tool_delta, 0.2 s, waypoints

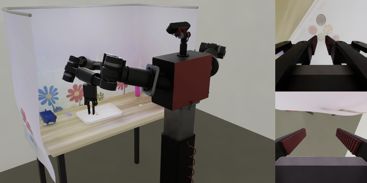R 260 708 2157, -1 100 0, -63 -1 77, 86. L -342 830 1826, 0 100 0, 98 0 -20, 25. Camera 848, 0 34 94, 100 0 0

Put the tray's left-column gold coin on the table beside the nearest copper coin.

R500500500500500500500 L507511482500502500496
